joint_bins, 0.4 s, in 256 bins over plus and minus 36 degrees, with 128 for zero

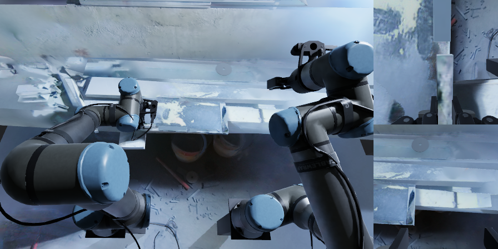R joints -73 -54 -111 -78 84 14, 373 -358 435, 48 2 -88, 2 -100 -1, 87. L joints -88 -93 -130 -46 91 94, 416 187 75, 0 0 -100, -100 4 0, 19. Camera -92 -35 1033, 47 0 -88, 1 -100 0

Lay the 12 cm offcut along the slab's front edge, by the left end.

128 128 128 128 128 128 255 128 121 124 138 128 128 0
